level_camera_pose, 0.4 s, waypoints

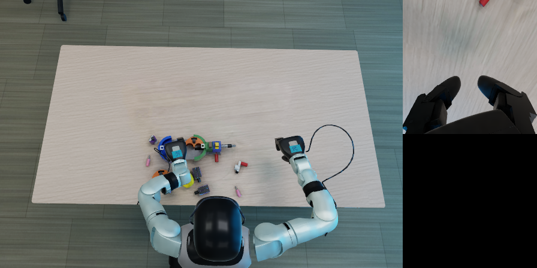R 329 1053 251, -2 100 0, -42 -1 91, 24, tips -11 66 126, -10 97 124, -47 42 56. L -79 1155 289, 0 97 26, 2 -26 97, 0, tips 8 77 122, 8 84 125, 46 40 54. Camera 1200, 1 95 30, 100 -1 0
R582763313498600500458499591024t500500500i500500500m500500500 L480789322500597526502474597000t500500500i500500500m500500500

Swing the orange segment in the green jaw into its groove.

R582763313498600500458499591030t500501500 L481788324499597526502474597000
